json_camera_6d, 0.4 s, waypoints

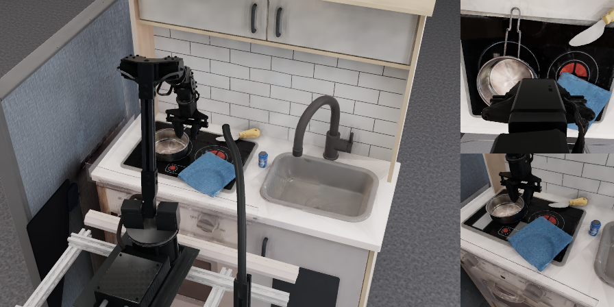R -99 -48 1466, 2 77 64, 96 16 -22, 25. Camera 930, 0 -78 -62
{"arm": {"position": [-0.099, -0.048, 1.466], "rotation": [0.276, -0.622, 0.733, 0.961, 0.163, -0.223], "gripper": 0.025}}

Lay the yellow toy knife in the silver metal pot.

{"arm": {"position": [0.004, -0.082, 1.485], "rotation": [0.660, -0.720, 0.216, 0.694, 0.473, -0.543], "gripper": 0.048}}
